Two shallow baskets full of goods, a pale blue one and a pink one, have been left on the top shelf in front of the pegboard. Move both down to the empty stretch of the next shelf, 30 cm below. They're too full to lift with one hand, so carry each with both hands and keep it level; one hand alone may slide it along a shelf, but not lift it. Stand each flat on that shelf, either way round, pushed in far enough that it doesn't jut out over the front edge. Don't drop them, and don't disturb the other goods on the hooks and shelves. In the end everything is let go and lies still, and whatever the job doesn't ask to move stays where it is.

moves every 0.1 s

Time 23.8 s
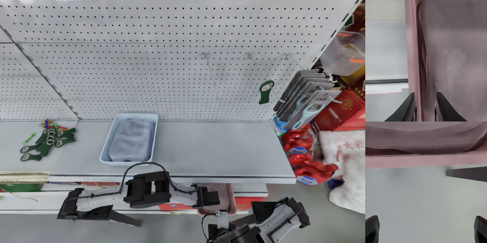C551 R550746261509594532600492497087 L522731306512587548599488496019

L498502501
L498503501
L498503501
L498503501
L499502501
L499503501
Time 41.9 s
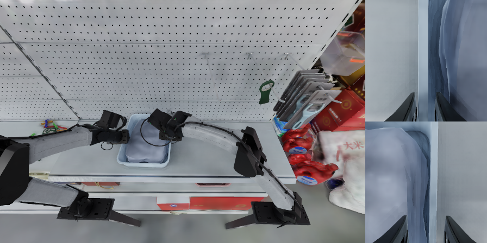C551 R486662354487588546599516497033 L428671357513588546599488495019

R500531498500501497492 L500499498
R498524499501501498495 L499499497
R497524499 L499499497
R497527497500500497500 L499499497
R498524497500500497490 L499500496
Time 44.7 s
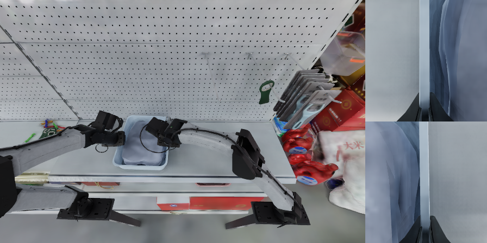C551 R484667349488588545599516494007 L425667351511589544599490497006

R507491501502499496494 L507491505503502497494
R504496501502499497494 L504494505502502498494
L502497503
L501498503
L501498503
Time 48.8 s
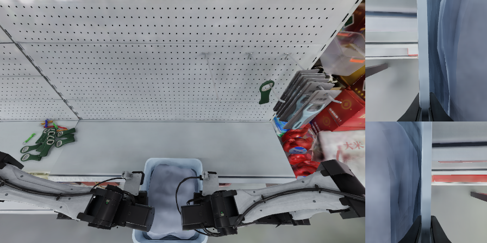C551 R521661281491589544599511499008 L462661282513591539599487496006

R517498464498502503492 L517498471505498502494
R513498471498502503492 L514499479506498501494
R512504471498502503492 L513504480506499501494
R513509470498502503492 L513509479506499501494
R515511468497502503492 L515512476505499501494
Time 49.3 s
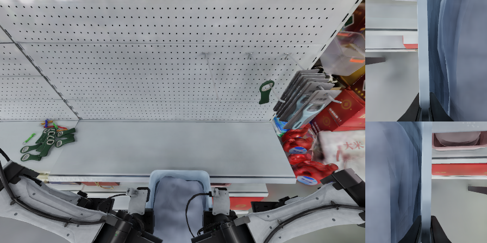C551 R527662268490589544599511500008 L468662268512591539599488497006

R512521473497502503492 L513523482505499501494
R508531480497503503492 L509533489506499501494
R505537485497503503492 L506538495506499501494
R500543489496504503492 L501543500506500502494
R497546494496504503492 L497547506506500501494
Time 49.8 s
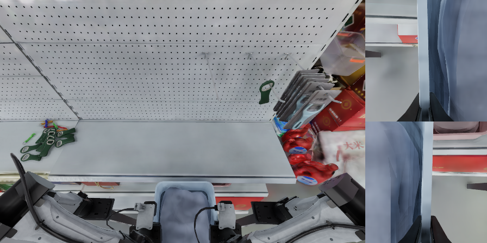C551 R532672261489589544599511502008 L473672261512591539599488498006

R495549497496504503492 L496550509506500501494
R495539497496504503492 L496540510506500501494
R495538497496504503492 L495540510506500501494
R495540497496504503492 L495542510506501501494
R495547498496504503492 L495548510506501501494
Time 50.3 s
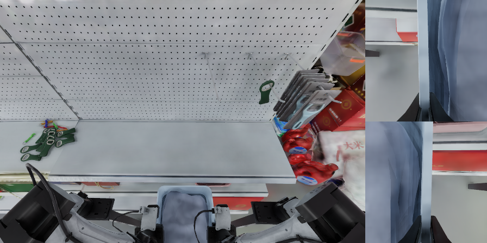C551 R532690261490589544599511502008 L473690260512592538599488498006

R495538498496504503492 L495539511506501501494
R492537500496504504492 L491538513506501501494
R490538502496504504492 L488539515506501501494
R487545504496504504492 L486546518507501501494
R488536503496503503492 L486538519507501501494
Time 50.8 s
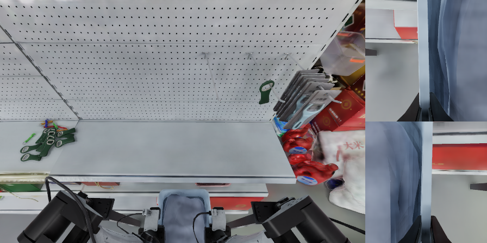C551 R531704261490589544599511502008 L472704260512592537599487498006

R483533507496503504492 L481534523507501501494
R479532512496503504492 L476533528507501502494
R474537515496504504492 L471538532508501502494
R477530512496504503492 L474531529508501502494
R475528513496504503492 L472529530508501502494
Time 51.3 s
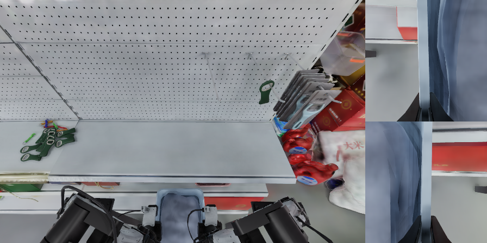C551 R526718266490589544599510502008 L467718265513592537599487498006

R474528515496503503492 L470529532508501502494
R470533518496503504492 L466533536508501503494
R474527515496503504492 L471526532508501503494
R474525517497503504492 L471524534509501503494
R473525521497503504492 L469523538510501503494
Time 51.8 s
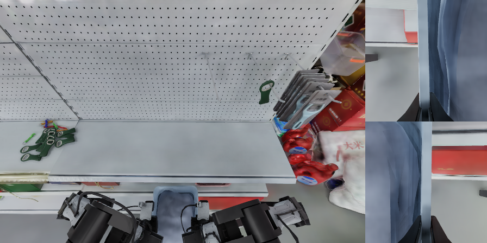C551 R520729273491589544600510501008 L461730271513592536599486499006

R469529525498503504492 L465527543510501503494
R473522521498503505492 L469520538510502503494
R477517526499503505492 L473514543511501502494
R480513532500503505492 L475510549513501502494
R478515540501503506492 L473511556514501503494
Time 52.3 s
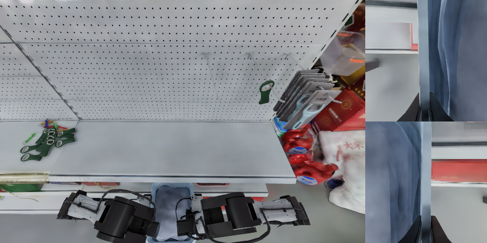C551 R515738283493589546600508501008 L456739282514592537599486498006

R479511531501503506492 L475505547513501504494
R481509532500503507492 L476502547513501504494
R482507535500503507492 L478501550512500504494
R482509538499502507492 L478503552512500503494
R481509542499501507492 L479503555511500504494
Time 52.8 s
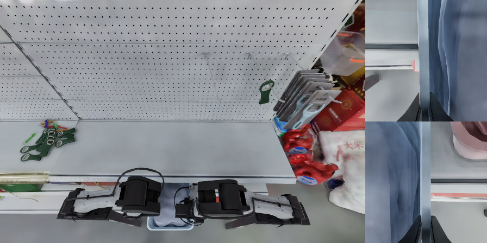C551 R514741298494587550600507500008 L455743297515590541599485497006

R482510541498501507492 L480503554510500504494
R484509531496501508492 L481501543509500504494
R485511523496501508492 L480503533508500504494
R486513516495501508492 L480505525507499505494
R485512508494501508492 L481504517506499505494
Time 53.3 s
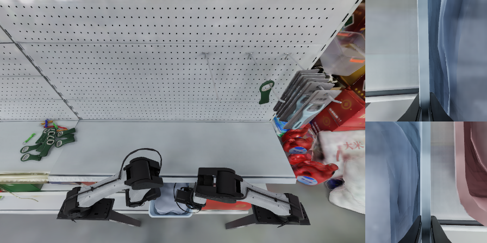C551 R514744311495585552600507499008 L454746311516589544599485496006

R485509502494501508492 L479501511506498505494
R486506498494501508514 L479498506505498505514
R485506497494501508512 L479498505505498505514
R485506497494501508510 L478499504505497505512
R482503498493505512500 L470501501503495507500
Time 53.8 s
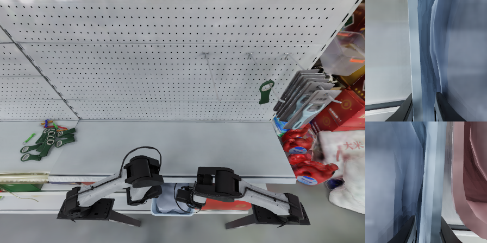C551 R516746311497586551600501504019 L459745313521586546598480492019

R480500499494506513500 L466503500502494509500
R480499499495506513500 L467504499501494509500
R483489498497506511500 L473496492501495508500
R488480496499506509500 L481486486500496506500
R492464492500504506500 L489472478500497504500
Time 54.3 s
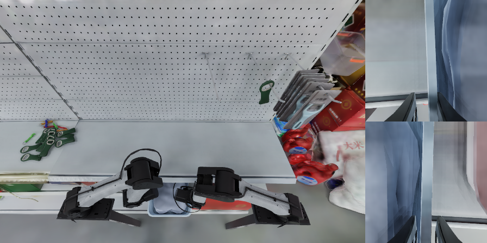C551 R512746309491588546600509501019 L451743310514587548599487494019

R495449489501503504500 L497460472
R502451486501503501505 L501464467500497503516
R511461484501502499505 L500474463500496505516
R519477487501503497500 L495486469500495508509
R533487485501503494500 L496493470501494510517
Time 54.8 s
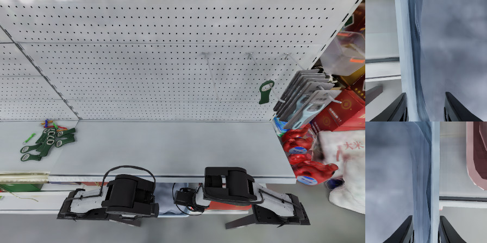C551 R510733304486588546599515501024 L455732297516586547599487490034

R539491482502503493500 L501496471501493510517
R542489479502503493500 L506497467502493510509
R540487478503503494506 L512496467502494509515
R540486479504504495506 L512495470502494508514
R541486480504504495500 L511495474502494508508
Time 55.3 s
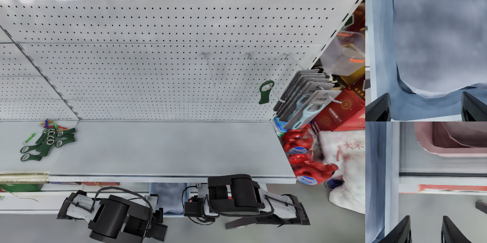C551 R525732293494590544600507501029 L465733281511587548599492492064

R533488487504504496500 L501496485503495509500
R530488489505504496500 L501498484503496510514
R529488489505505496500 L502500481503496511514
R534488485505504495500 L509501475503497510508
R534488486505504495500 L513504473502498509510
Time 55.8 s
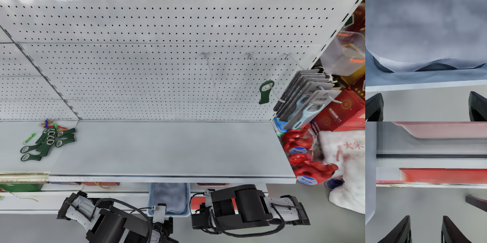C551 R534731284497590544600503500029 L476733271509587549600493494080

R531488491505504495500 L508508476502497510510
R524489497505504496500 L497508486503497511505
R517489502504504497500 L488514495502497511500
R513489505504503497500 L483517500502497510500
R512490506504502497500 L485520501501498509500
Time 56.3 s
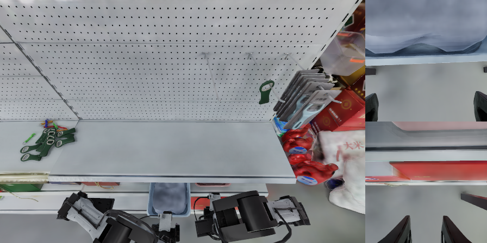C551 R538731281499590544600502498029 L480738265506586551600496495087

R512490506504502497500 L489518499500498507500
R512491506504501497500 L492512498500498506500
R512491506504501497500 L493509498499498505500
R509492506504501497500 L492508499499499505500
R506494505504501498500 L490509500500499506500
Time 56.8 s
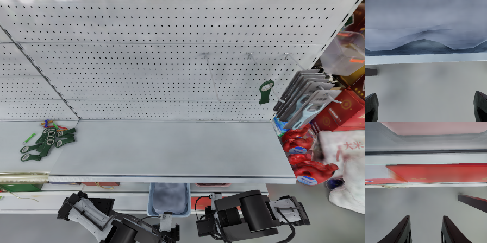C551 R540729281502589546600500497030 L479744265504585552600498496087

R504497503 L491510499499499505500
R502498502 L493510499499499505500
L493508499499499504500
L494506498499499504500
L493503498499499504500
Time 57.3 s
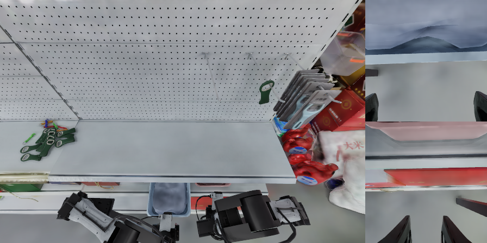C551 R541728282503588548600499496030 L479747266503585552600499496087

L494501498499499504500
L494501498499499504500
L494501498499499504500
L494501498499499504500
L493501499499499504500
L492501500499499504500
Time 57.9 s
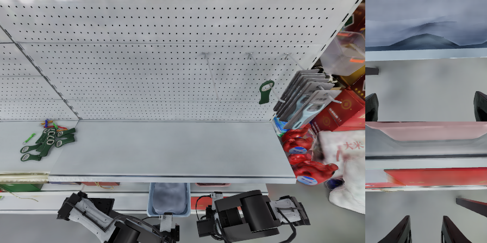C551 R541728282503588548600499496030 L479747265502586552600500496087

L493500501500499503500
L495500501
L498500501
hold
hold
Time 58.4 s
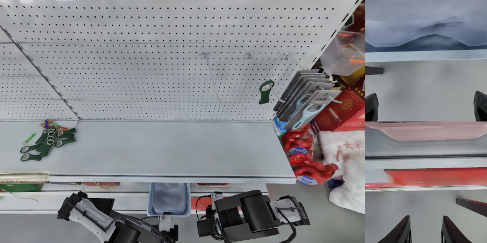C551 R541728282503588548600499496030 L477747265499586552600503497087

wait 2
L503499508
L504498516502500500500
L505498527503501500500
L506497537505501499500
L506497545506502499500
L508496548506504498500
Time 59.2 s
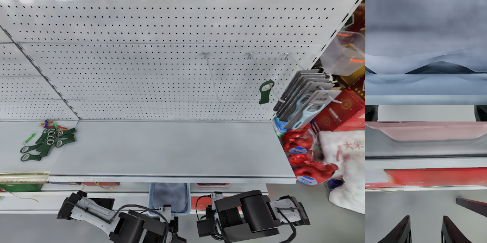C551 R541728282503588548600499496030 L476748276496585553600504500087

L509495538506504498500
L510493540506504497500
L513492541507505497500
L512492536506505497500
L513490541507504496500
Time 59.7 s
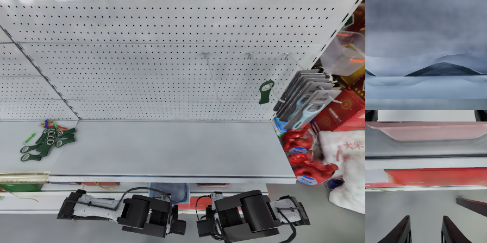C551 R541728282503588548600499496030 L476749288495584554600506500087

L514490543508504496500
L514490537507504496500
L515489538508504496500
L514489534507504496500
L513489532507504497500
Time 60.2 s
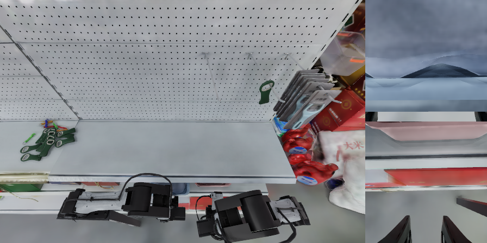C551 R541728282502588548600499496030 L476749301496582556600505499087

L512489531507504497500
L512489525507503496500
L511489521507503497500
L512489519507503497500
L511489520507502497500
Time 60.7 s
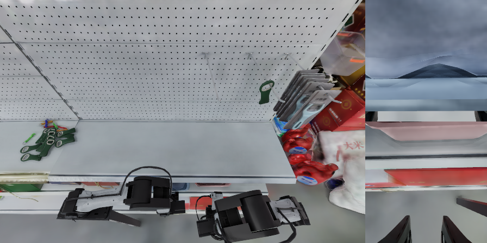C551 R541728282502588548600499496030 L477749306497582557600505498087

L511489521507502496500
L510489521507502496500
L509490520507501497500
L509490518507501497500
L510490515506501497500
